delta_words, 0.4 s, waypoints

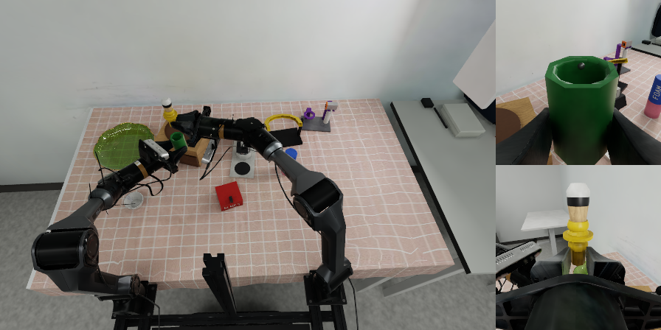R -202 594 543, -97 5 24, 24 3 97, 19. L -216 699 536, 67 17 72, 74 -4 -67, 39. Camera 950, 0 83 55, 100 0 0

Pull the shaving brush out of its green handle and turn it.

R left 4 down 4 near 5 ccw 1 close 5 L right 2 down 3 near 1 tipnear 1 cw 1 close 12
